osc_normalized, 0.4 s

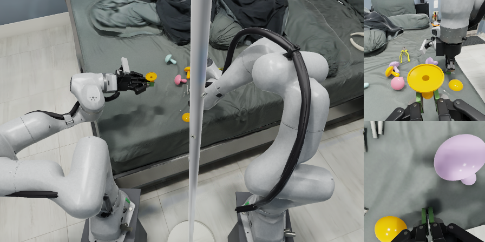R 495 -58 13, 0 0 -100, 15 -99 0, 5. L 526 180 193, 32 -90 -31, -94 -34 3, 21. Camera -313 -7 1138, 55 3 -83, 4 -100 -1

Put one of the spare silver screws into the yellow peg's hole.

[0.001, 0.062, 0.403, 0.186, -0.139, 0.176, 1.00, 0.000, 0.000, 0.000, 0.000, 0.000, 0.000, 0.99]
